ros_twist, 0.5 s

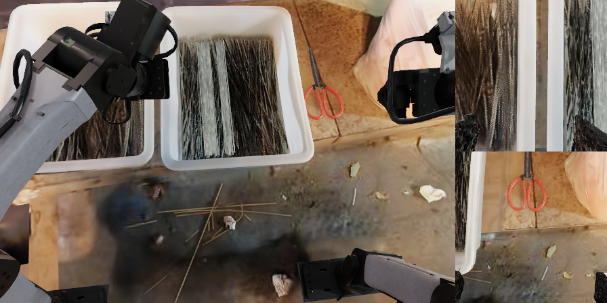R 282 -354 303, 46 0 -89, 1 -100 0, 94. L 393 93 210, 49 -1 -87, -3 -100 -1, 68. Camera 53 -3 743, 33 -9 -94, -10 -99 6

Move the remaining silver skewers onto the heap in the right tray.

right_twist: {linear: {x: 0.000, y: 0.000, z: 0.000}, angular: {x: 0.00, y: 0.00, z: 0.00}}
right_gripper: {position: 0.094}
left_twist: {linear: {x: -0.001, y: 0.003, z: 0.000}, angular: {x: 0.01, y: 0.00, z: 0.00}}
left_gripper: {position: 0.069}
